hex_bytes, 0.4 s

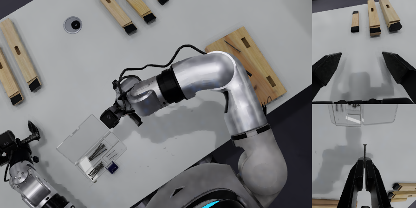R -83 697 111, -20 98 -5, -70 -11 71, 2. L -392 741 55, -48 53 70, 85 10 51, 85. Camera 773, 0 98 18, 100 0 0

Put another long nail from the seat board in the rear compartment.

ABB7808A57BB84083FFFF800800800800800800000
